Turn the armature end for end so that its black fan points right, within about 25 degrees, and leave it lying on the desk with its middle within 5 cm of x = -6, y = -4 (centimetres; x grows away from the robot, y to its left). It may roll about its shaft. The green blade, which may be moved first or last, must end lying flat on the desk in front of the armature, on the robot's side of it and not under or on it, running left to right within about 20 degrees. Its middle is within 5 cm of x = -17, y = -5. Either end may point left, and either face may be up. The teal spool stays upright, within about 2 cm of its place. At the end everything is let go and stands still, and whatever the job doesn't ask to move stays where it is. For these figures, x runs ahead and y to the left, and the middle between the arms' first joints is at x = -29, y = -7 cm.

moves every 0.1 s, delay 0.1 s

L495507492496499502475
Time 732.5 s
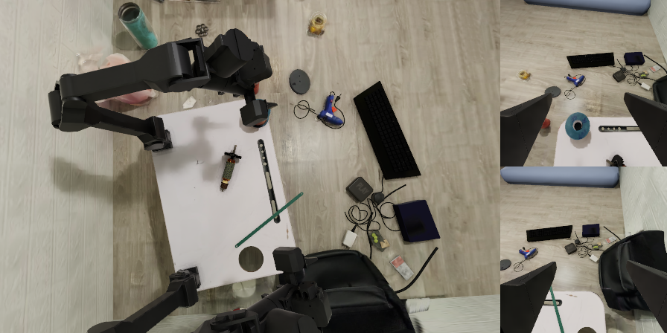C584 R532647205575563520522504403087 L509650315573566514521498402087

L490514484492497504476
L482524471483492509490
L477530463476489513510
L474535459472483519500
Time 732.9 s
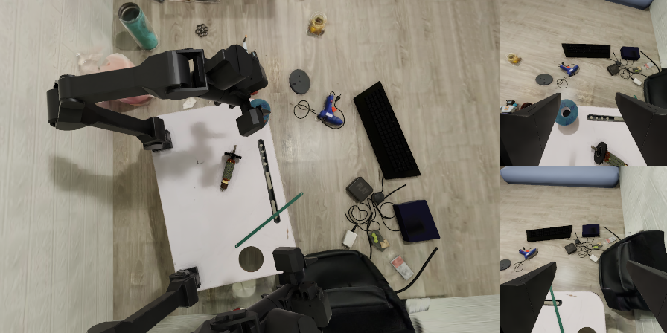C584 R532647205575563520522504403087 L504656307566575508529485405063

L473538458471479523500
L473538458475475526500
L474538462480472528500
L474541462488470528500
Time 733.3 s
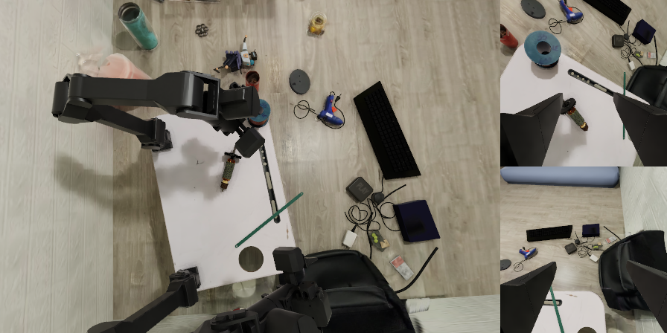C584 R532647205575563520522504403087 L493671291537593495564471428061

L474544462493469528500
L477546465499474523500
L481546472502478518500
L485538480502488511500
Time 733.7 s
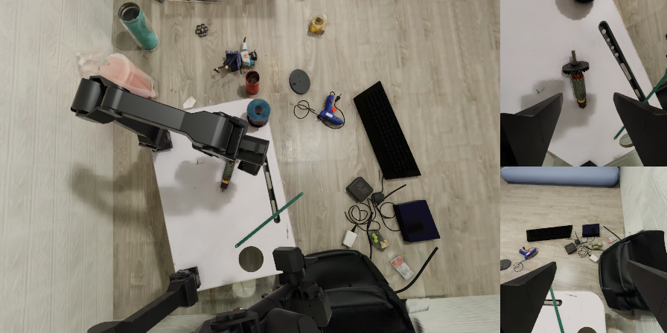C584 R532647205575563520522504403087 L482689278504600498592496461061

L491529486502494504500
L496514493
L499505498
hold
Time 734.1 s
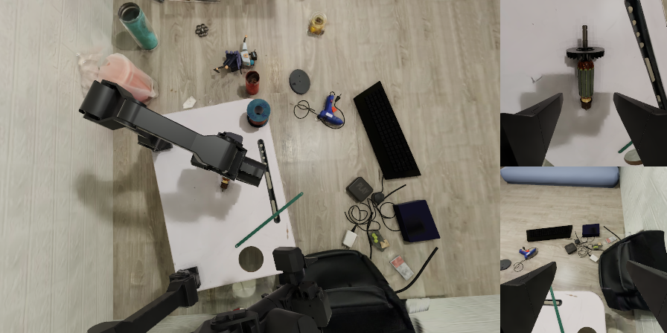C584 R532647205575563520522504403087 L479699273498600501595503469061

hold
hold
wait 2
L501510498500499500500
L501520496500497500500
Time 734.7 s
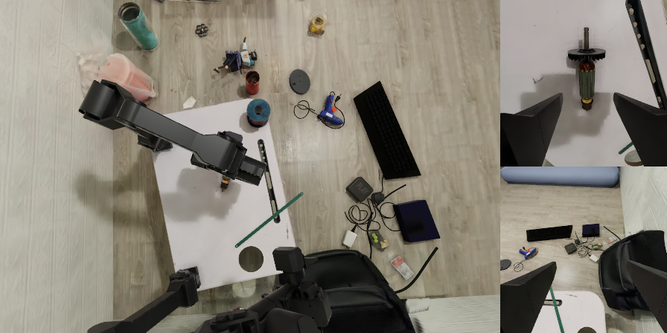C584 R532647205575563520522504403087 L478699273497600501595503469061

L501532496500497500500
L500539496500497501500
L499535498
L500527499
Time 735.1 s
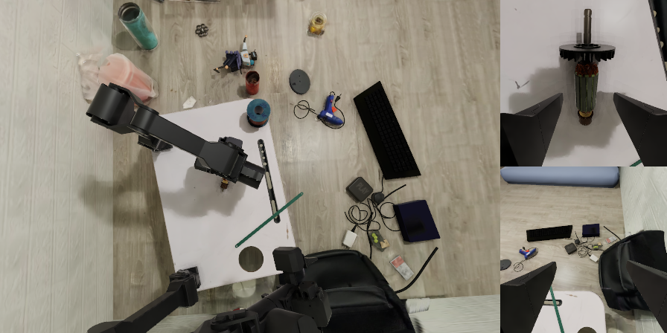C584 R532647205575563520522504403087 L478712272497600501596503472061

L500519500
L499514500
L499507500
L499502500
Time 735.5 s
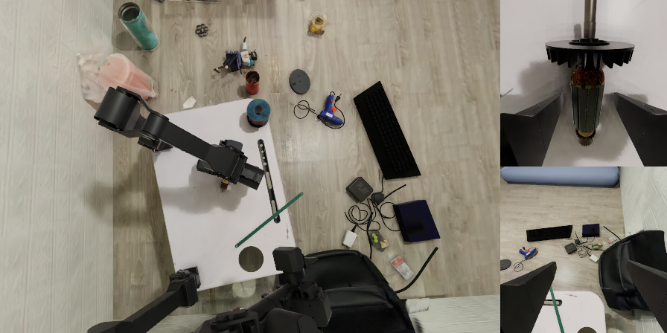C584 R532647205575563520522504403087 L478719272497600501596503473061

hold
hold
L500501500500500500460
L500501500500500500460
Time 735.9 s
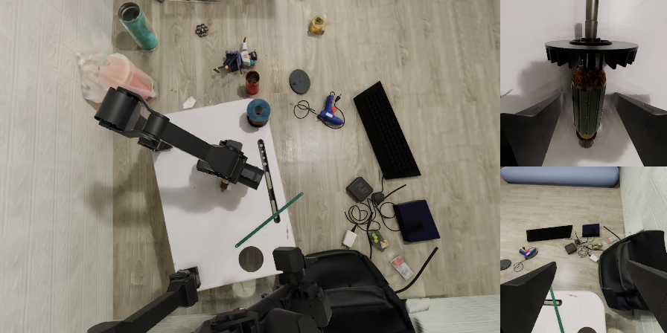C584 R532647205575563520522504403087 L478719272497600501596503473054

L499500500500500500460
L500500500500500500473
L501500499500500500475
L500500499500500500475
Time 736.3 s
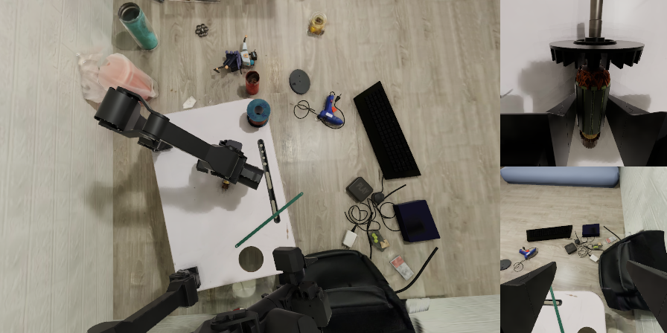C584 R532647205575563520522504403087 L478719272497600501596503473026

L500500500500500500475
L500491500
L500482500
L502477500
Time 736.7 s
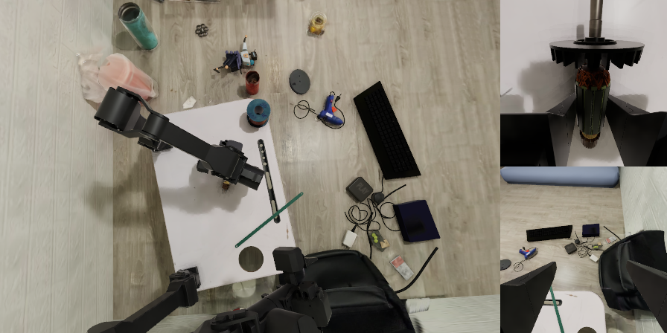C584 R532647205575563520522504403087 L478717272497600501596503473026

L500478500
L500487500
L501495500
hold
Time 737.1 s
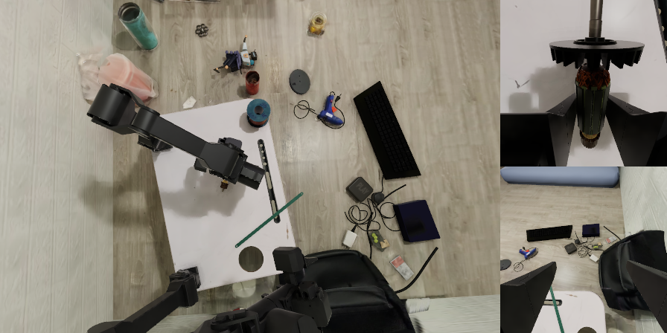C584 R532647205575563520522504403087 L478711272496600501596504473026

hold
L501499499
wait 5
L502499498500508500490
L504499497500517499490
L505498495499532500490
L505499495500542500490
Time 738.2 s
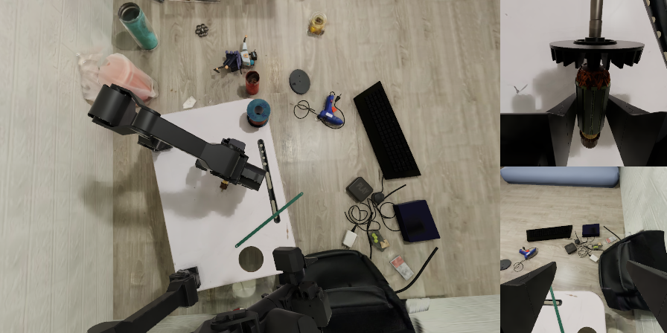C584 R532647205575563520522504403087 L479710271497600501591503458026

L505499493500550500490
L504499494500553500490
L505499494500555500490
L504500495500555500490
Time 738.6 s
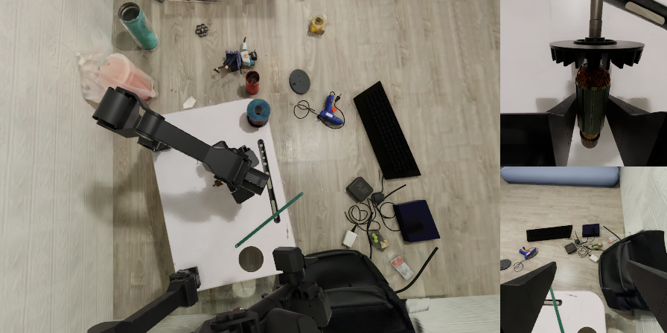C584 R532647205575563520522504403087 L482710268497600501543502410026

L504501495500555500490
L505501494500555500490
L505502494501556500490
L505502495500555500490
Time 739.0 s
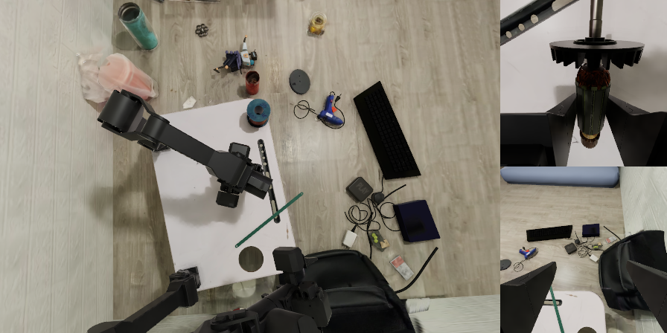C584 R532647205575563520522504403087 L483710264497600501468500405026

L504503495500555501490
L504505495500555500490
L504508495500546500490
L503510496500538500490
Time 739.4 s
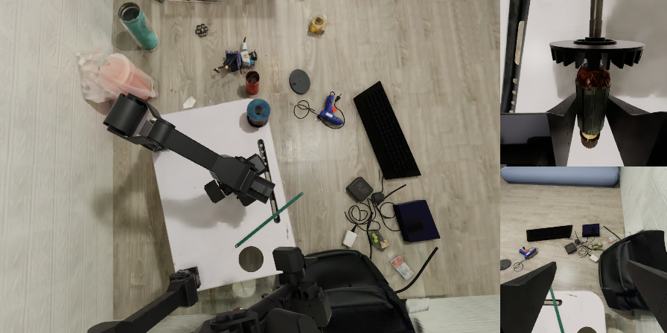C584 R532647205575563520522504403087 L484712262497600501412498453026

L502513498500520500490
L500516499500506500490
L500514500
L500511499
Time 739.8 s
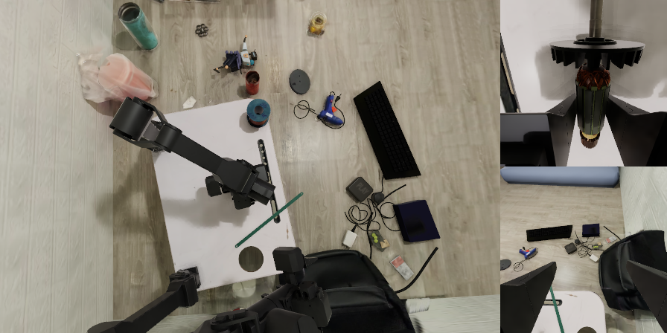C584 R532647205575563520522504403087 L484717261497600501403498476026

L499506500
L499502500
hold
L498501500
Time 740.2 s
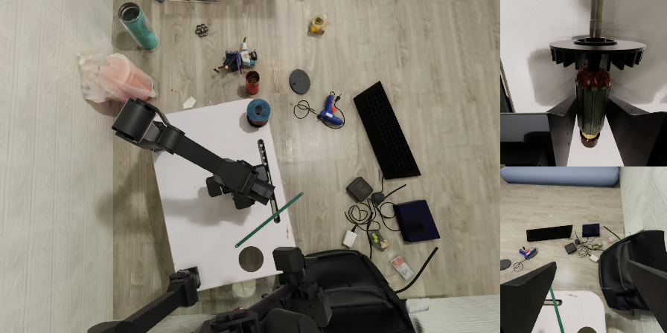C584 R532647205575563520522504403087 L485719261498600500403498475026

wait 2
R500500501500500500460 L499500500500501501532
R500500500500500500460 L499500500501501501532
R500500500500500500463 L500499500500500500530
R500500500500500500485 L502499500500499499509
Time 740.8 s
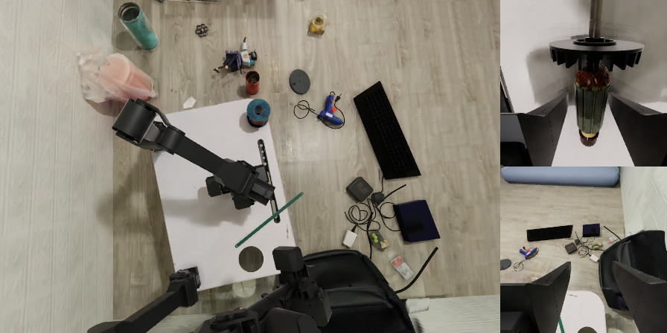C584 R532647206575563520523504403039 L484719261497600501403497476054

R496510506499498503506 L500487500
R491521511498497506500 L500475500
R483538519494493515500 L500454503
R479549524491491521500 L498441506
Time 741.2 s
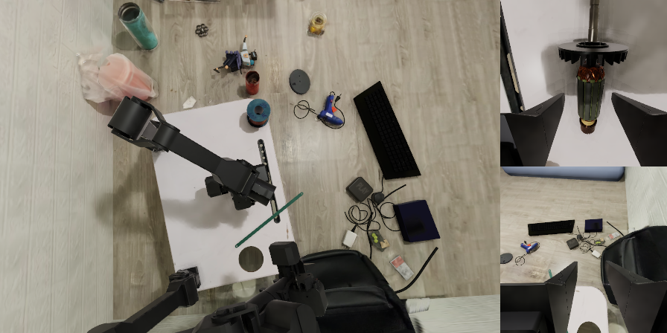C584 R530653209570568521526504403034 L485712260498600500403498476056

R475559527487487528500 L494442523
R474562527485485531500 L487451540
R475563526484484532500 L483467554
R477564524483484531500 L480478560
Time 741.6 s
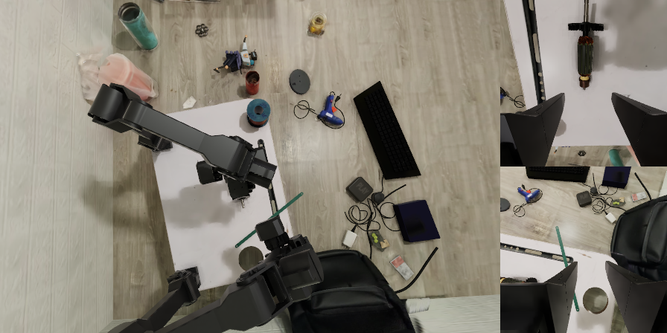C584 R520675219535592517542501409034 L482691272497600500403497475056

R481563519484486526500 L480484563
R484561516486488521500 L480485562
R490547510492493512500 L485488548
R493535507496497506500 L489491535
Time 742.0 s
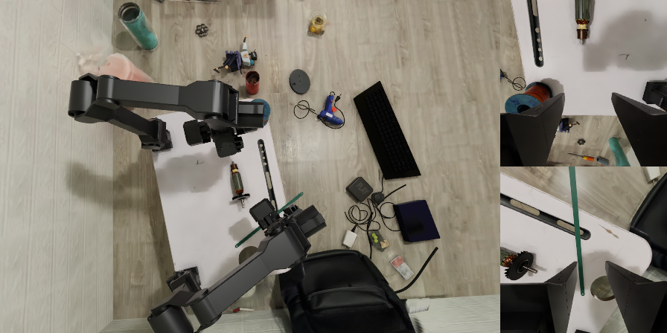C584 R512699227500600501558501418034 L475684296497600499403497476056

R497517503 L494495516
R500506501 L498498505
hold
hold
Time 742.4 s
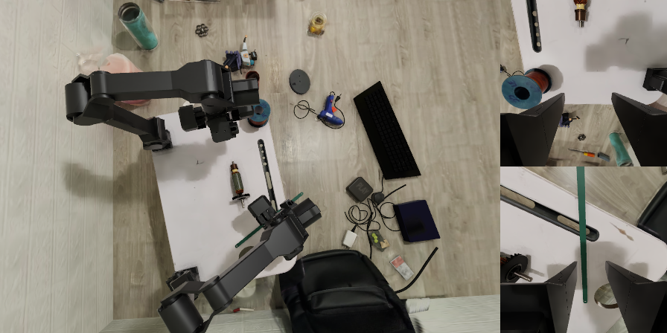C584 R511706228496600499559502419034 L473682302497600499403497476056

hold
hold
R496508501500499500500
R492516503500497500500
R492525504
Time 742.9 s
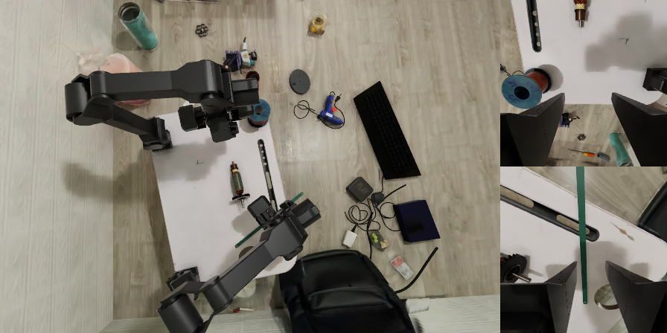C584 R510708228496600499560501420034 L473682302498600499403497476056

R493530503
R496524502
R499515501
R501508501
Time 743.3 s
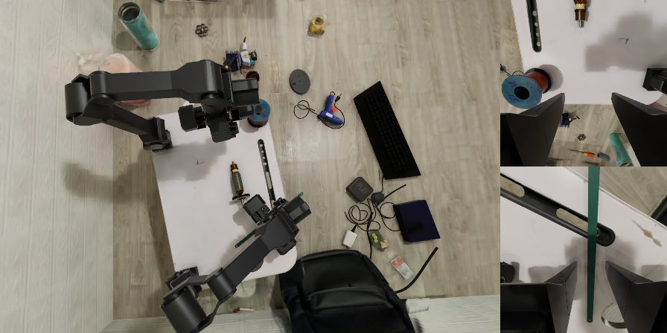C584 R508717229496600499561501421034 L473682302498600499403497476056

R500507499
R499504500
hold
hold
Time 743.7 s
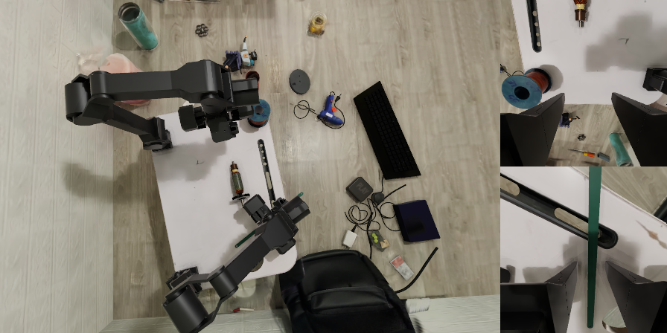C584 R508719229497600499561501421034 L473682302498600499403497476056

hold
R500503499500499500495
R500505499500499500495
R499504500500500500490
R499502502501499500490
R498502501500499501495
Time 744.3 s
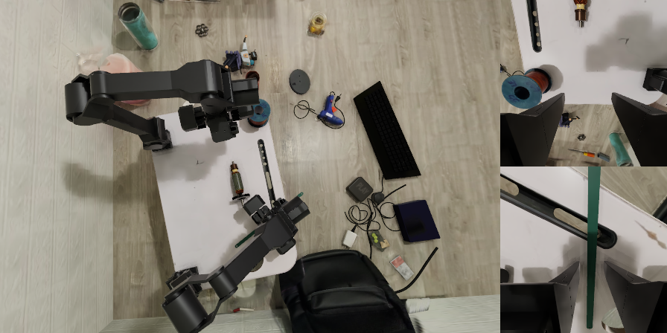C584 R508719229498600499561501421016 L473682302498600499403497476056

R498498504501499500492
R496500501500499500491
R497501502500499501493
R498497499499500501495
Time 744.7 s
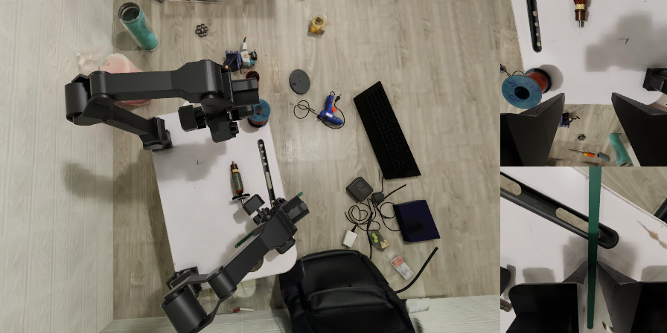C584 R507719229498600500562501421010 L473682302498600499403497476056

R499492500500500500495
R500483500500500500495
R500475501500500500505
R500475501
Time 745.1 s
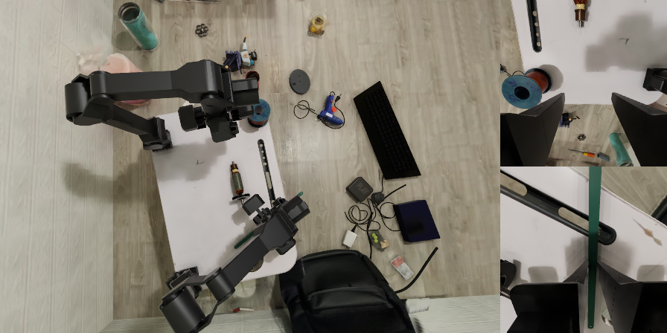C584 R507715229497600499562501421009 L473682302498600499403497476056

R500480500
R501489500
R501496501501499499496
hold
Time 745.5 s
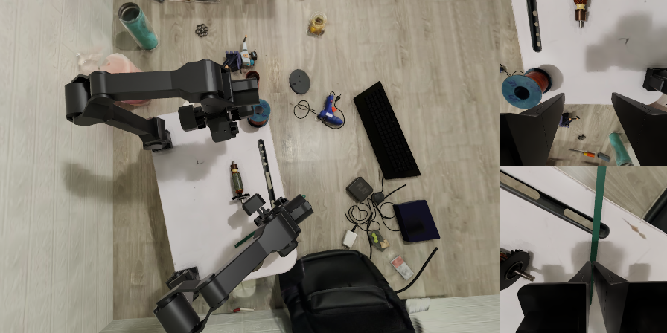C584 R507709229497600499562501421001 L473682302498600499403497476056

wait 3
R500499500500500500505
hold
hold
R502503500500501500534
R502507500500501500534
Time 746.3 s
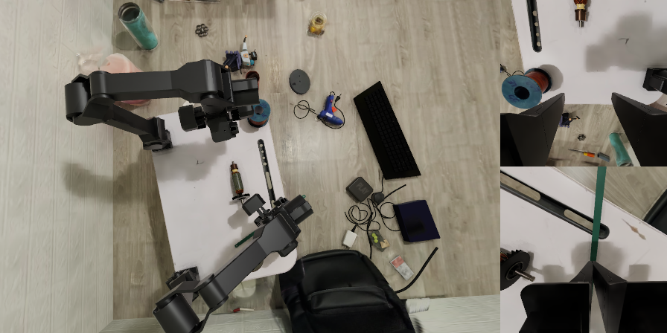C584 R507709229497600499562501421005 L473682302498600499403497476056

R503514498500504500525
R503520498500505500500
R502521498500504500500
R500520499
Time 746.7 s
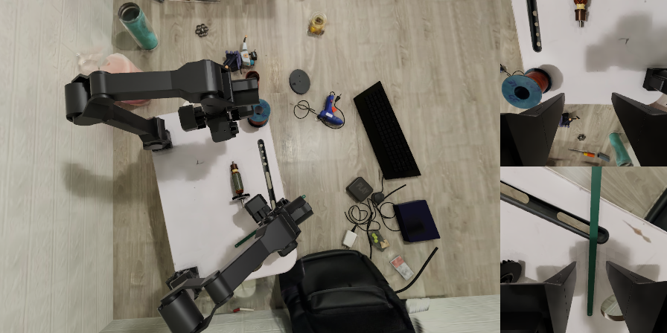C584 R508714229497600499558501419035 L473682302498600499403497476056

R500513499
R499508500
R500506500
R499506500
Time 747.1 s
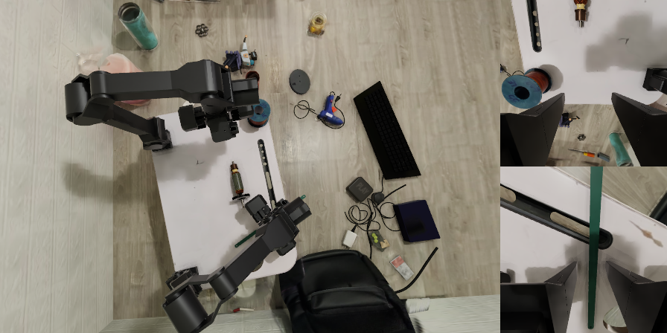C584 R509719229498600500558501418035 L473682302498600499403497476056

R499504499
R499503499
R499502500
R499502500
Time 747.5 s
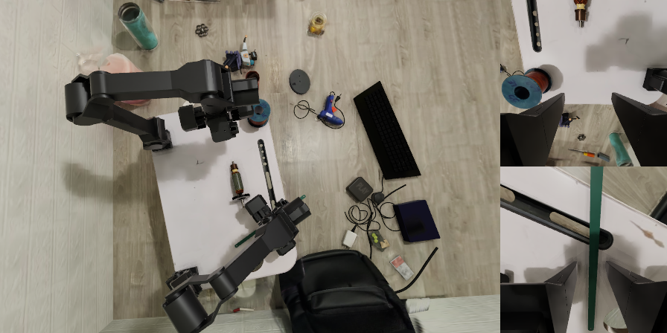C584 R509719229498600500558501418035 L473682302498600499403497476056

R499503499
R499503499
R500502499
R499503500
R500502500
R499502499
R499503499
R499503499
R498503499
R500502499
R499503499
R499502500499500501495
R499502500500500501495
R500502500500500500490
R499502499499500501490
R498502498499500501490
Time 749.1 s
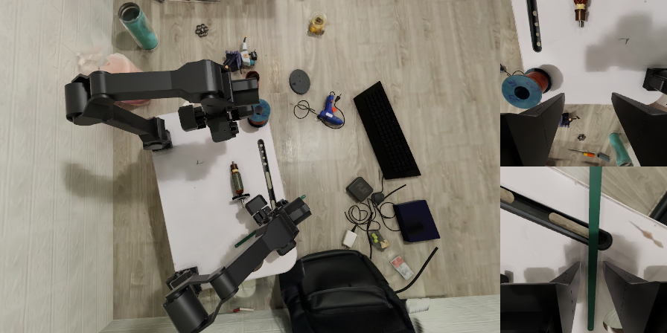C584 R509719229498600500557501418022 L473682302498600499403497476056

R499502499500500500492
R499502499500500501495
R499502499499500501495
R498498502500499500495
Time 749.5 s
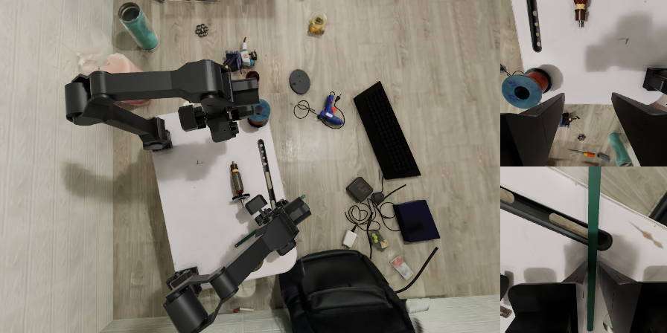C584 R509719229498600500557501418010 L473682302498600499403497476056

R498499501500500500495
R498501500500500501495
R499501499500500501495
R499500499500500500495
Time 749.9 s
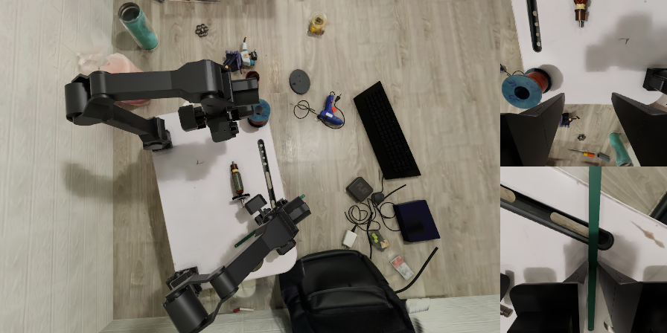C584 R508719229498600500558501418009 L473682302498600499403497476056

R499500500500500500505
hold
R500496499
R500492500
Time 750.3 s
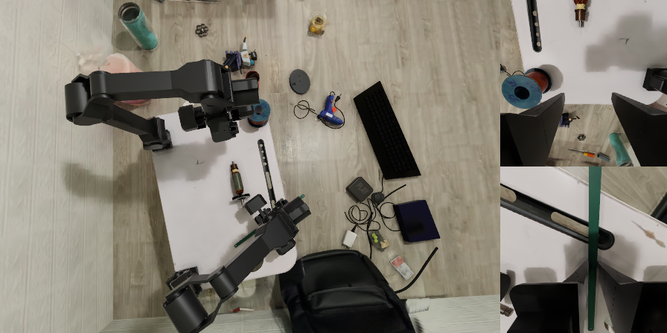C584 R508719229498600500558501418009 L473682302498600499403497476056

R501484500
R501480500
R500477500
R499478500
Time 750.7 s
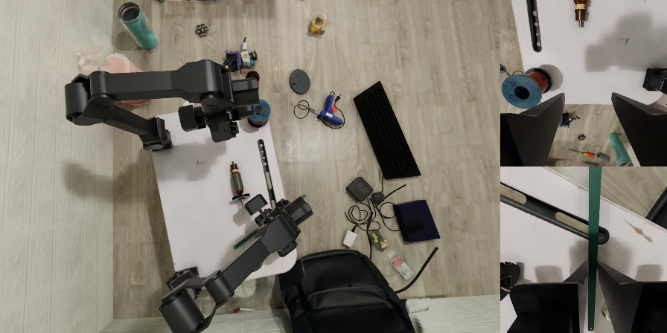C584 R508713229497600499558501418009 L473682302498600499403497476056

R500487501
R500495500
hold
hold
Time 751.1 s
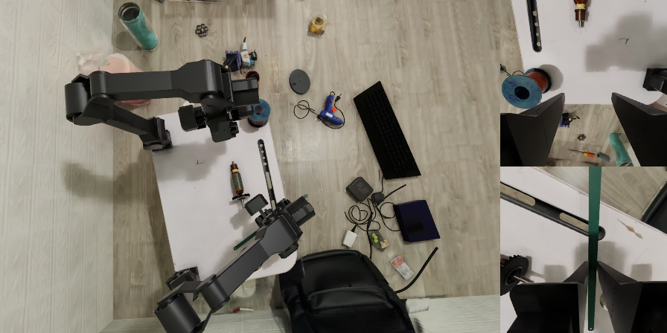C584 R508709229497600500558501418009 L473682302498600499403497476056

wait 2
R489493504
R478486508500498500500
R463481514500484500500
R453479516500472500500
R448484518500462500500
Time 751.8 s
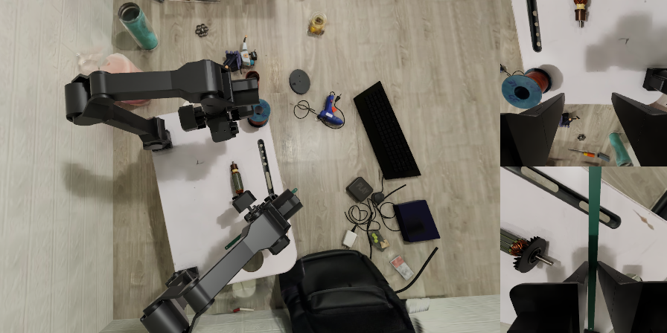C584 R498703233497600499568501426009 L473682302498600499403497476056

R449490518500459500500
R448497517500457500500
R448499518500457500500
R447509518500459500500
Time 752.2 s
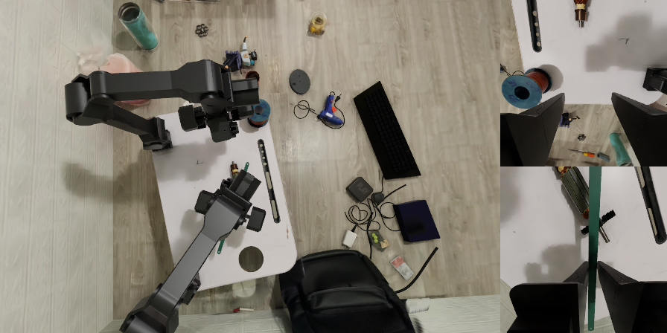C584 R478699240498600498597502476009 L473682302498600499403497476056

R447517519500461500500
R464535511499476500500
R482547507500490500500
R496539501
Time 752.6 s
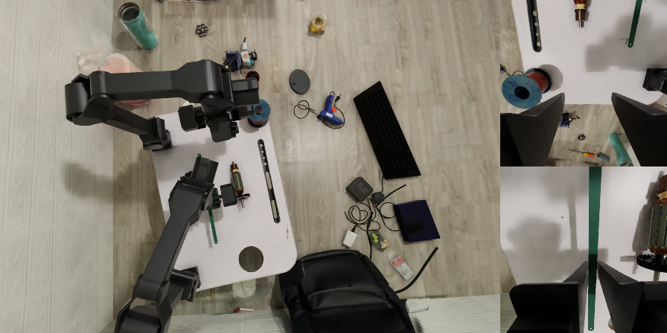C584 R461708246498600497598503519009 L473682302498600499403497476056

R499523501
R500512501
R499511498
R500506500
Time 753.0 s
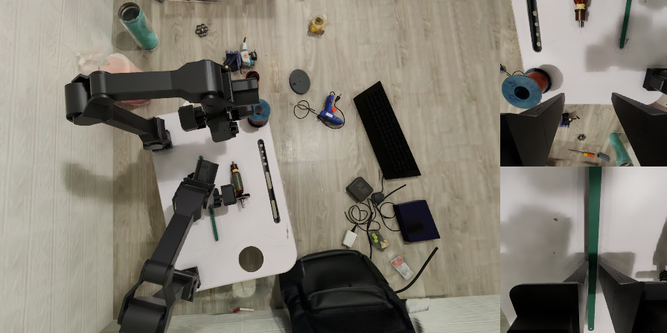C584 R460718247498600498598503520009 L473682302498600499403497476056

R500502500
hold
hold
hold
R500499500500500500526
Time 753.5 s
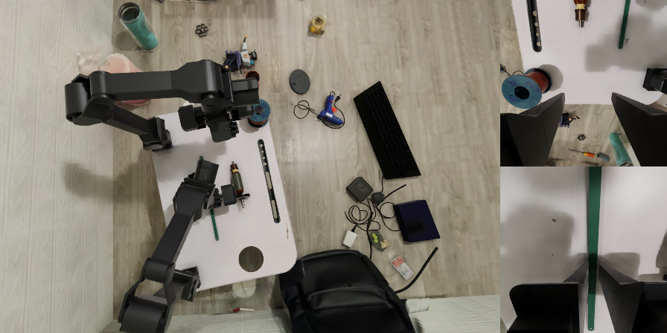C584 R460719247498600498598503520009 L473682302498600499403497476056

R500499500500500500526
R500499500500500500517
hold
R500486500
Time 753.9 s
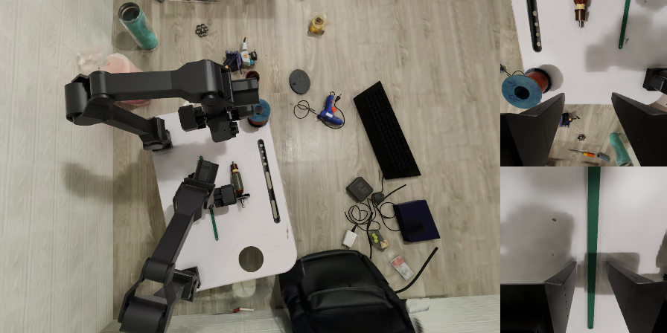C584 R460719247498600498598503520035 L473682302498600499403497476056

R500475500
R501456500
R500444499
R500450501
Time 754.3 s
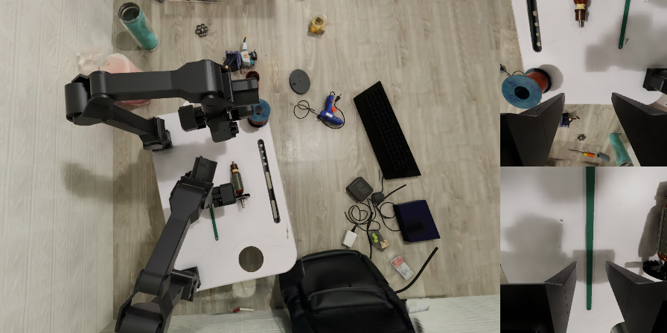C584 R461706247498600498598502520035 L473682302498600499403497476056

R500464500
R500483500
R500494499
R500501499
